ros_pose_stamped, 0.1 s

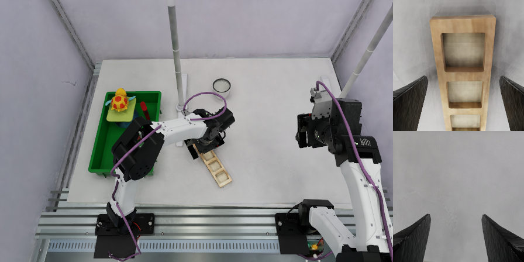R 237 -293 199, 70 13 -71, 18 -98 0, 54. L 272 30 20, 31 16 -94, 48 -87 1, 77. Camera -171 20 941, 50 4 -87, 1 -100 -4
right_pose: {position: {x: 0.2369, y: -0.2935, z: 0.1991}, orientation: {x: -0.920, y: -0.085, z: -0.382, w: 0.037}}
right_gripper: {position: 0.0543}
left_pose: {position: {x: 0.2721, y: 0.0300, z: 0.0198}, orientation: {x: -0.953, y: -0.247, z: -0.172, w: 0.039}}
left_gripper: {position: 0.0766}

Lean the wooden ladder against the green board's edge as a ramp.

right_pose: {position: {x: 0.2372, y: -0.2935, z: 0.1993}, orientation: {x: -0.919, y: -0.086, z: -0.382, w: 0.037}}
right_gripper: {position: 0.0544}
left_pose: {position: {x: 0.2720, y: 0.0302, z: 0.0194}, orientation: {x: -0.953, y: -0.248, z: -0.172, w: 0.039}}
left_gripper: {position: 0.0747}
